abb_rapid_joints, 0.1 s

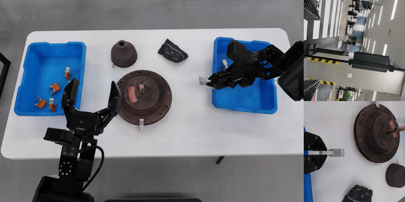R joints -58 -51 75 -75 -30 16 51, 520 -217 116, 13 56 -82, 97 -23 0, 7. L joints 28 5 -9 -126 8 -6 1, 448 152 315, 98 -15 13, -16 -97 15, 104. Camera 147 5 864, 38 -1 -93, -1 -100 0
T_ROB_R: MoveAbsJ [-58.4,-50.5,75.4,-75.3,-29.6,16.5,51.2], vmax, fine, tool0;
T_ROB_R: g_MoveTo 6.9;
T_ROB_L: MoveAbsJ [28.4,5.5,-8.6,-126.0,8.3,-5.6,1.2], vmax, fine, tool0;
T_ROB_L: g_MoveTo 104.2;

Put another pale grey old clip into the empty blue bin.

T_ROB_R: MoveAbsJ [-57.8,-53.4,74.5,-76.6,-31.2,18.2,49.7], vmax, fine, tool0;
T_ROB_R: g_MoveTo 0.0;
